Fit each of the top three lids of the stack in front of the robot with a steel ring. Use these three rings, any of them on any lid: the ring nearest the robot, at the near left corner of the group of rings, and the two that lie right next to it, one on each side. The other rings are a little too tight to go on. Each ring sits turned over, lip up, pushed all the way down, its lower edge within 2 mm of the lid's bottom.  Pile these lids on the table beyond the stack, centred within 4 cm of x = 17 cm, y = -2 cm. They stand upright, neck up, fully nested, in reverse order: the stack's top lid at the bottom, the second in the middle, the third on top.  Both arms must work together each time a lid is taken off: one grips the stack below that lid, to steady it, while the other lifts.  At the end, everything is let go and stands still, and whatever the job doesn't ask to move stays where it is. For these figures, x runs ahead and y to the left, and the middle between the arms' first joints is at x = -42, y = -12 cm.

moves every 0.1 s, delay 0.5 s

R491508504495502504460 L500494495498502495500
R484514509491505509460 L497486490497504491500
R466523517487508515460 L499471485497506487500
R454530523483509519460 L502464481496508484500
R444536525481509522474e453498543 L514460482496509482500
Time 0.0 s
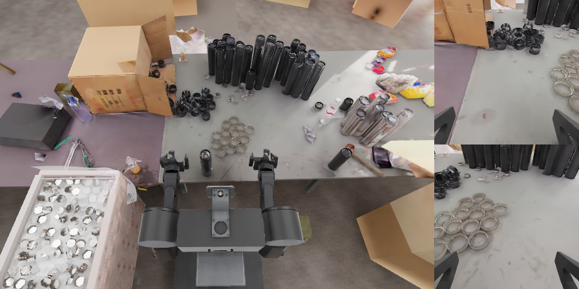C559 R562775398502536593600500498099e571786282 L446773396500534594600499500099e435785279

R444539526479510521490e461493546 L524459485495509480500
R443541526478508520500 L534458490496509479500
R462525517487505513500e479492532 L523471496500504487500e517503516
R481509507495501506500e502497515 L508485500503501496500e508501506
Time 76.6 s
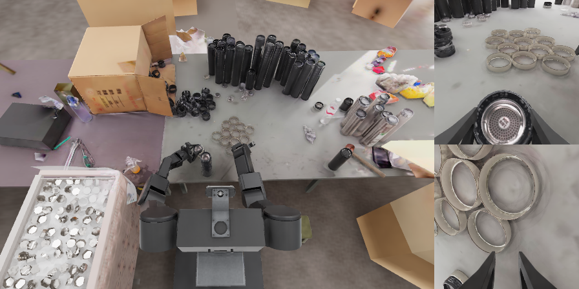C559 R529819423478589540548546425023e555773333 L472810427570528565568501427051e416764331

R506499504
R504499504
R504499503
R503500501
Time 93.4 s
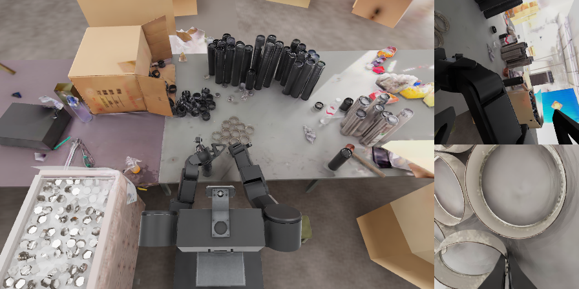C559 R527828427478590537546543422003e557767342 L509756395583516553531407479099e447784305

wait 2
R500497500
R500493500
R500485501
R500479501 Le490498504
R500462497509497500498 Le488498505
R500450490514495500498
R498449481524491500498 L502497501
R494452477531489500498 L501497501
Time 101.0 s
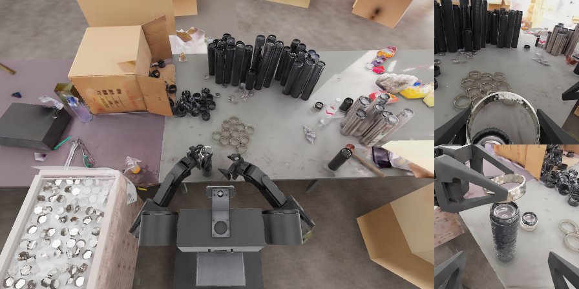C559 R509767379424539552557501582085e604769307 L489762395569512571572494431065e409773301

R499498500 L498503502
L498503502
L498503503
L498503502
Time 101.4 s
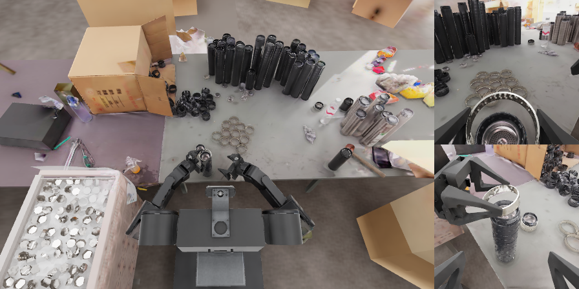C559 R509766379424538552557500582085e604769307 L487768394569512571571507430065e407772299

L500502501
hold
hold
hold
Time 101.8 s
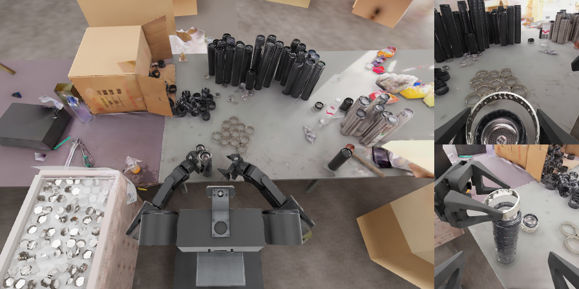C559 R508766379424538552556500583085e603769307 L487769394569513571571507430065e407772299

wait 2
L500502501502500498490
L501504501504501497490
L500508502503500497490
L500508502504500497490
L502508501504500497490
L501508501503500498490
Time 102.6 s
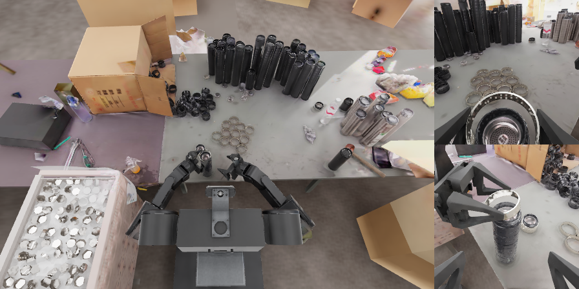C559 R508766379424538552556500583085e603769307 L487769394569512572572507430065e407773298

L502507500
L502506501
L502503500
L502501500
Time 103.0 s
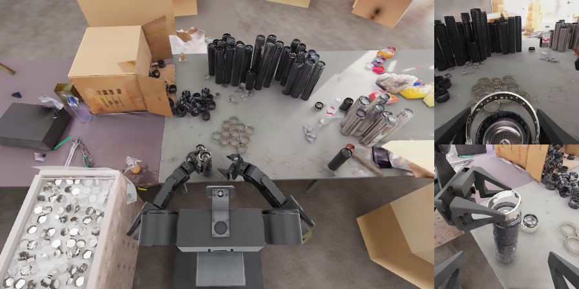C559 R508766379424538552556500583085e603769307 L487771395569503572572508431065e408773298

L502500499
L502500499
L502500499
L502500499
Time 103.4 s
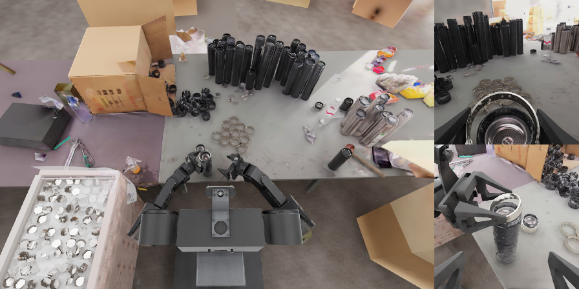C559 R508766379424538552556500583085e603769307 L486773396569500573572509431065e409774297

L502500499
L502500500
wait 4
L501501501
L503502501
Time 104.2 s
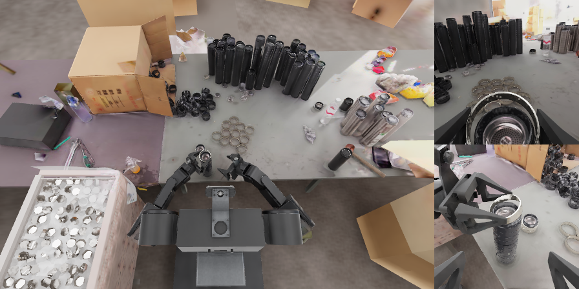C559 R508766379424538552556500583085e603769307 L487773395569500572572509431065e409774298

L503503501
L502502501
L500503502
L499504501
L500506502
L500508501498500501490
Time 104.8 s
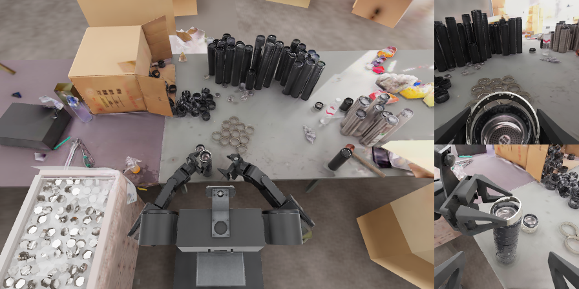C559 R508766379424538552556500583085e603769307 L487774395569501572572509431065e409774298

L500508501497500501490
L500507501497500501490
L499507501
L499507501
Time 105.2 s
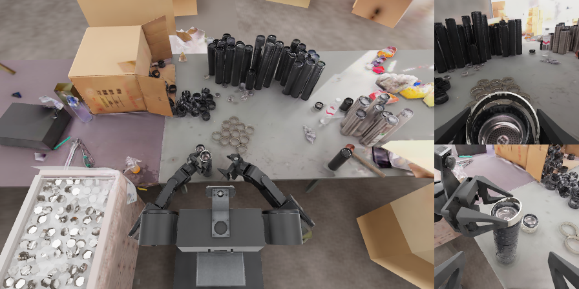C559 R508766379424538552556500583085e603769307 L488774395569499572572509431065e410774298

L499507501
L499507501
L499507500
L499506500
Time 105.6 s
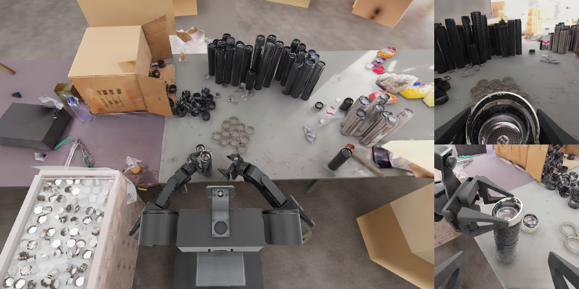C559 R508766379424538552556500583085e603769307 L488774396570499572572509431065e410774298

L499506500
L499506500
L499505500
L499506500
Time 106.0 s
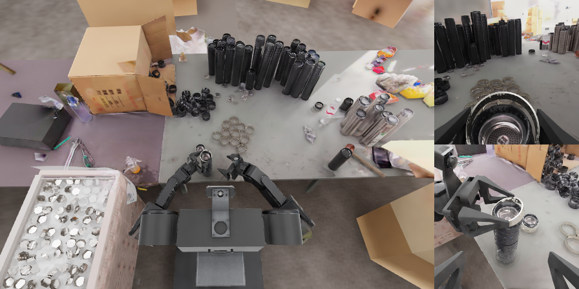C559 R508766379424538552556500583085e603769307 L488774396570500572572509431065e410774299

L499505500
L499505500
L499505500
L499505500
L499505500
R498504501501500502500 L499508501493499504490
R497508502502500503500 L500511502487499508490
R496517502501500503500 L500511500486500509490
R497524503500500503500 L500511499487500508490
R497532502499501504500 L500510498488500508490
R497535502499501504500 L500510497487500508490
R495538502499500504500 L500510496487500508490
R495539504500501505500 L500510496487500508490
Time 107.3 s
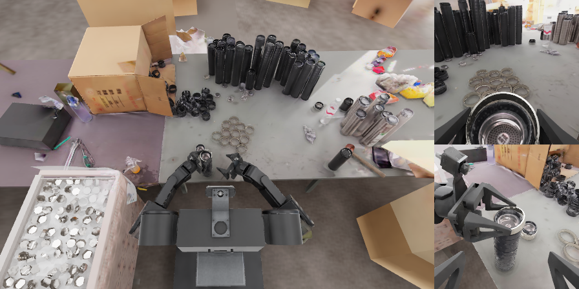C559 R507763380422531554556497583085e603770307 L488776397569512571571505430065e410774300

R495541504499501505500 L500510496488500507490
R494542503499501505500 L501509496489501506490
R495539503500501505500 L501504497492501505490
R495537503499501505500 L500506496493500504490
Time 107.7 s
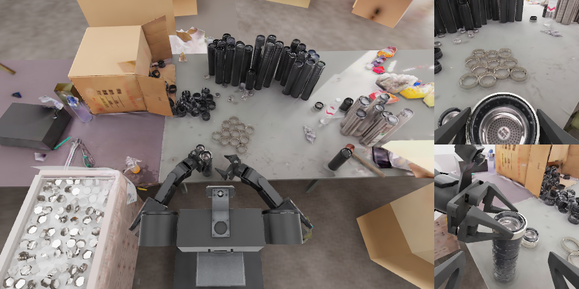C559 R504769381419522555555497583085e601772305 L488778398566532567571499430065e410773304

R495534503499500504500 L500507495497500502490
R495530503499500503500 L501508495
R495524504499501502500 L501508495505500497490
R495520504499501502500 L500508495510500495490
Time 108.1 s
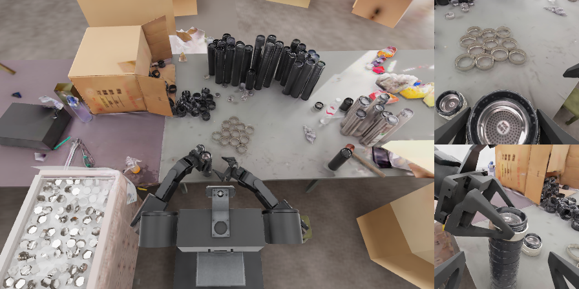C559 R501778384418509556556497583085e597774304 L488780397563549561572495431065e410772308

R497514502 L498508494510500494490
R501511502 L496505496511500494490
R503507501 L494504498506500497490
R503507501 L493504498
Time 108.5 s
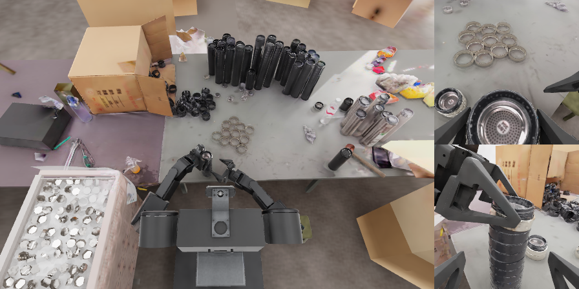C559 R498786385417501556556499583085e593776304 L489780398562549561572494431065e411772309

R503507501 L495504498
R503505501 L496503498
R502503500 L496503498
R501502500 L496503498
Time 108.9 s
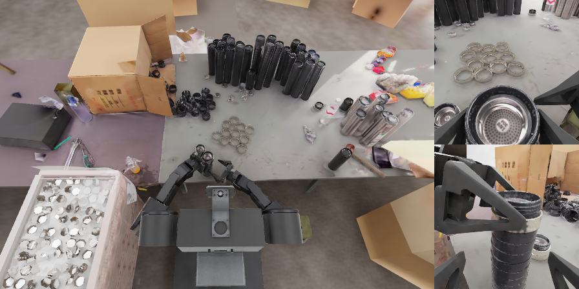C559 R497788386417499556556500583085e591777305 L490781397567533567571498430065e411773304

R501502501 L496503498
R501501500 L497503498
R501500500 L498503498
L499503499
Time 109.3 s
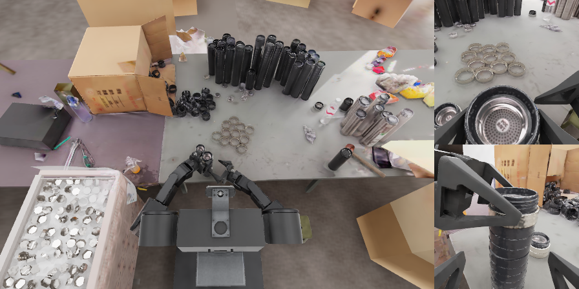C559 R497790386417500556556500583085e591777305 L490782397567533567571499430065e410773303

L499502499
L499503499
L499502498
L499503499
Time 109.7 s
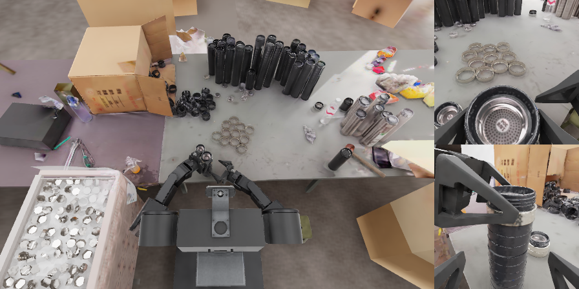C559 R497790386417500556556500583085e591777305 L489782397567533567571499430065e410773303

L499502499
L499502499
L499502499
L499502499
L499502499
L499502499500499501514
L499502499500499501511
L500502498499500501510
L502492502
L503487505504500498500
L502488504503500499500
R495500505 L501485502498500504500
R489500509 L500479501494500508500
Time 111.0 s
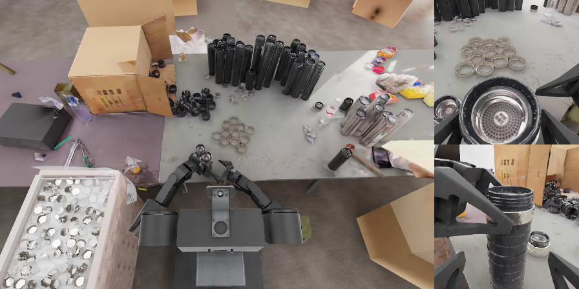C559 R497790386417500556556500583085e591777305 L488785395566536566572497430074e410773302

R481500514 L503471501496501506500
R474501515 L504473501497502505500
R474502515 L503486499498502503492
R477503516 L503492499501501500492
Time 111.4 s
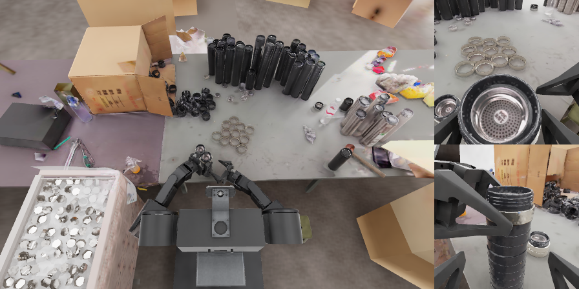C559 R497790386417500556556500583085e590777305 L488785396565539566572498431074e410773303

R483505512 L501499498500500500495
R487505508 L501500497
R493505503499500500460 L502499497500501499460
R496505501499500500460 L502499497500501499460
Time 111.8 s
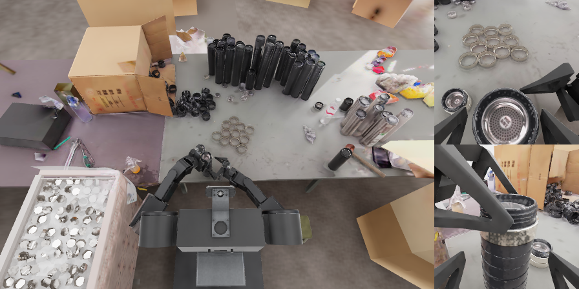C559 R491789391417499556556500583085e585778310 L487778396560550562572499430073e410772308

R497504500500500500460 L501500498500500500460
R498503500500500500460 L501500499500500500460
R498503500499500499460 L501499499500500500460
R498503500499501499460
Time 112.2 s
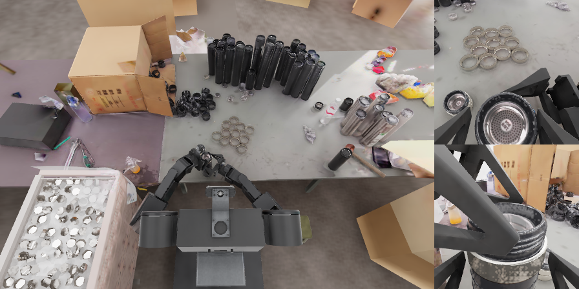C559 R485789395417499556556500583078e580778315 L487777397560550562572500430059e410771309

R498503500 L500495500
R499503499 L501490499
R500503499 L502479499
R501503500 L503470499
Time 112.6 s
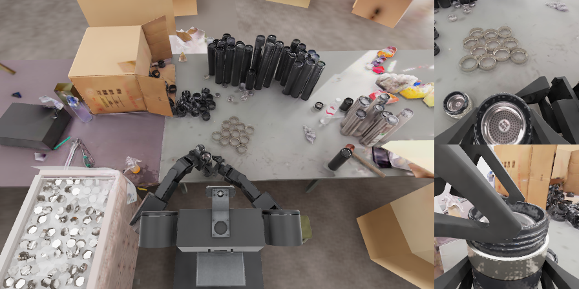C559 R485789395417499556556500583062e580778315 L488777396560550562572500430051e409771309

R502503501 L500466501503502498490
R502503501 L496469502503502498490
R501503500500500500527 L478481509
R501502500500500500527 L462486516
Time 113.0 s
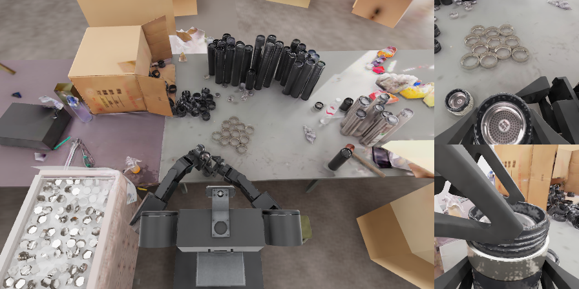C559 R484789395417499555555500583062e579778315 L487776396559552562573500431051e409771309

R509501494499500500524 L446496524
R516495488500499501506 L442504528501498501490
R526492481 L443523531
R536493477 L448537533499498501490
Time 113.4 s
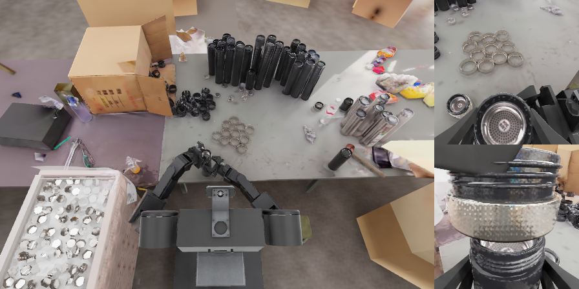C559 R484789395417499556556500583063e579778315 L487767395562551559570498428051e407769311

R532492479 L462554530497498501490
R523490483 L471562529497497502490
R510489490 L488562521496499500490
R505491495 L495559517496498500490e519510514
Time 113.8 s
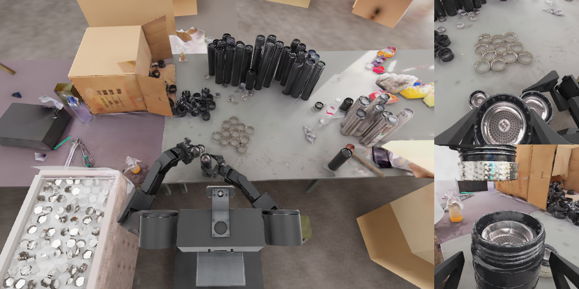C559 R486790394417500556556500583087e581778313 L471766401564549559568501426051e397762310

R503494497 L504544513497499499490e519511512
R503494497 L505532509497499499490
R503494497 L500515508
R502496497 L499504506
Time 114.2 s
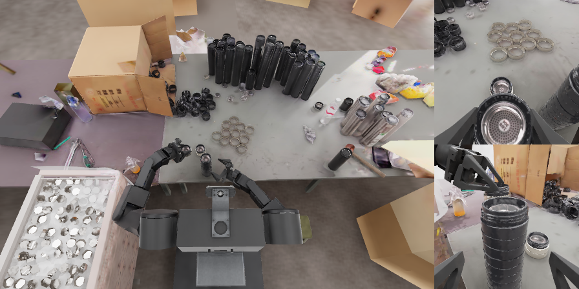C559 R497790388417501556556500583087e590777307 L457784410564549560567503426051e395759312

R502499498 L501499504
L502499504
L502500503
L501501502
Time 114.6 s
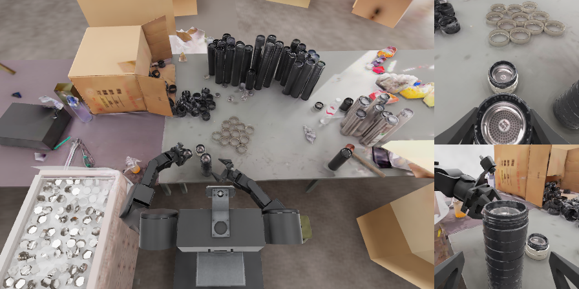C559 R497788387417500556556500583087e591777306 L458800413564551558567501426051e400761315

L500501501
hold
hold
hold
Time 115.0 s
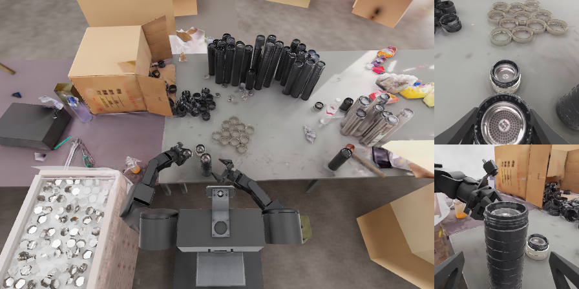C559 R497788387417500556556500583087e591777306 L458800414563551558568500426051e400761316

L506501505502500498490
L511502511503500496490
L520503517503500495490
L523505521504500495490
L516504513502500496490
L512507511501500497490
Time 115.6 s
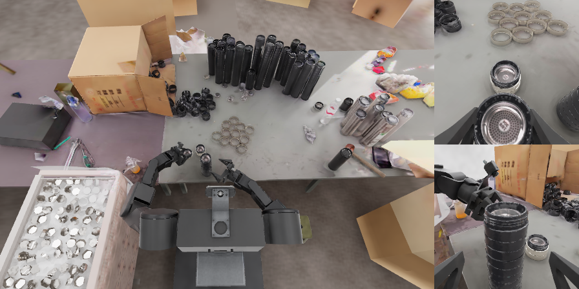C559 R498788387417500556556500583087e591777306 L458800415563550559568501427051e401762317

L511507511503500496490
L510507513502499497490
L512505509501500497490
L509506506502500497490
